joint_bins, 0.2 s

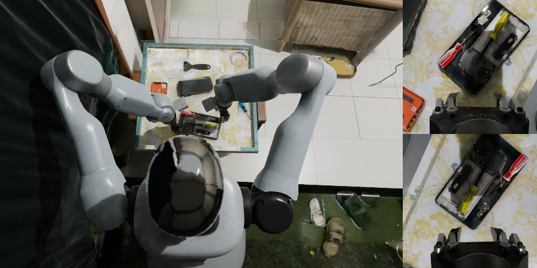R joints -128 -74 60 98 51 -18 -29, 432 -106 58, 4 3 -100, 90 43 5, 56. L joints -53 -72 122 -111 -113 22 -11, 375 84 52, 8 -14 -99, -88 -48 0, 58. Camera -40 -26 1278, 30 0 -95, 2 -100 1

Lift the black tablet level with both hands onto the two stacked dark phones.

127 124 126 127 123 130 128 147 128 128 128 128 128 128 128 147
